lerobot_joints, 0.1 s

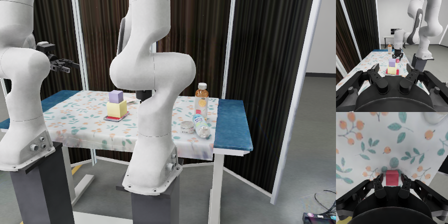R joints 21 9 3 -158 -2 167 48, 344 -91 28, -1 -1 -100, -92 -39 1, 57. L joints -7 13 47 -135 -58 75 110, 384 287 246, 6 -97 -23, -100 -6 0, 85. Camera -744 -488 519, 90 23 -37, 25 -97 0
{"right_j1.pos": 21.4, "right_j2.pos": 9.3, "right_j3.pos": 2.9, "right_j4.pos": -158.4, "right_j5.pos": -2.4, "right_j6.pos": 167.2, "right_j7.pos": 48.4, "right_grip.pos": 67, "left_j1.pos": -6.5, "left_j2.pos": 13.0, "left_j3.pos": 46.5, "left_j4.pos": -134.6, "left_j5.pos": -57.7, "left_j6.pos": 75.2, "left_j7.pos": 110.3, "left_grip.pos": 100}

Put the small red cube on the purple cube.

{"right_j1.pos": 21.8, "right_j2.pos": 9.5, "right_j3.pos": 2.6, "right_j4.pos": -158.7, "right_j5.pos": -2.9, "right_j6.pos": 168.1, "right_j7.pos": 49.4, "right_grip.pos": 19, "left_j1.pos": -6.5, "left_j2.pos": 13.0, "left_j3.pos": 46.5, "left_j4.pos": -134.6, "left_j5.pos": -57.7, "left_j6.pos": 75.2, "left_j7.pos": 110.3, "left_grip.pos": 100}
